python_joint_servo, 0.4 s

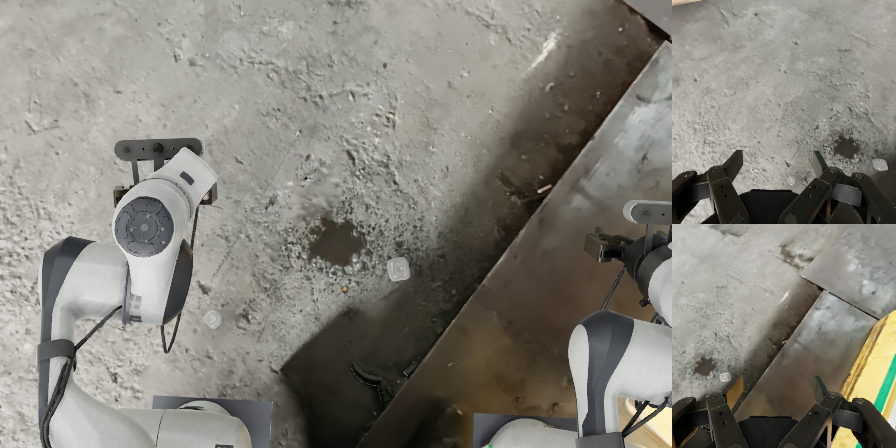R joints -7 -64 -7 -161 -2 125 -10, 348 -370 528, 48 -2 -88, 0 -100 2, 87. L joints 1 -48 0 -158 9 131 -10, 395 335 483, 38 12 -92, 12 -99 -8, 88. Camera 62 54 1760, 22 1 -98, 5 -100 0
right.servo_j([-0.114, -1.114, -0.119, -2.811, -0.037, 2.181, -0.183])
right.gripper.move(0.087)
left.servo_j([0.009, -0.845, -0.004, -2.757, 0.149, 2.284, -0.172])
left.gripper.move(0.088)

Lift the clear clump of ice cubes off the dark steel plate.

right.gripper.move(0.088)
left.servo_j([-0.049, -0.316, -0.180, -2.549, 0.320, 2.432, -0.600])
